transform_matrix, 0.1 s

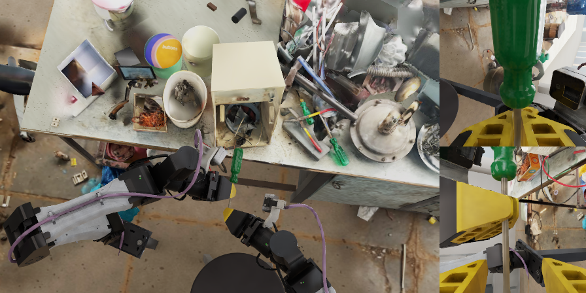R 153 14 197, 29 90 -31, 15 -37 -92, 44. L 199 37 204, 23 -83 -51, 7 -51 86, 5. Camera 29 -7 1267, 24 10 -97, 40 -92 0
right matrix: 0.945 0.148 0.290 0.153 -0.220 -0.367 0.904 0.014 0.241 -0.918 -0.314 0.197; gripper: 0.044
left matrix: 0.972 0.065 0.227 0.199 0.228 -0.508 -0.830 0.037 0.061 0.859 -0.509 0.204; gripper: 0.005

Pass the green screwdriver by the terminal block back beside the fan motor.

right matrix: 0.937 0.148 0.315 0.155 -0.250 -0.345 0.905 0.028 0.243 -0.927 -0.286 0.199
left matrix: 0.971 0.066 0.228 0.199 0.229 -0.509 -0.830 0.037 0.061 0.858 -0.509 0.204; gripper: 0.000
